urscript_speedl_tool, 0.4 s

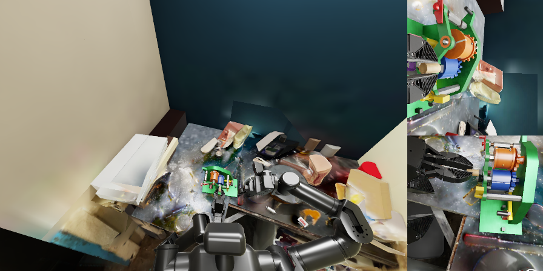R 225 925 421, -31 94 16, 95 32 -7, 30. L 103 1029 492, 15 25 96, 99 -1 -15, 16. Camera 1192, 0 71 70, 100 0 0

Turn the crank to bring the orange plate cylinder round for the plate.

speedl(in_tool([0.000, 0.000, 0.000, 0.00, 0.00, 0.00]), a=5) # right
rq_move(179) # right
speedl(in_tool([0.002, -0.007, 0.000, 0.00, 0.00, 0.00]), a=5) # left
rq_move(255) # left
